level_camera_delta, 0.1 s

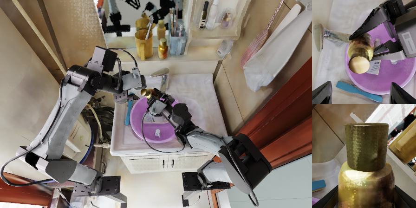R -27 624 462, -61 -4 79, 60 -67 44, 52. L -93 535 419, 54 76 36, 17 32 -93, 61. Camera 870, -2 83 55, 100 2 0

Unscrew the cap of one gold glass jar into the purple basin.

R500500500500500500459 L500501500500500500499
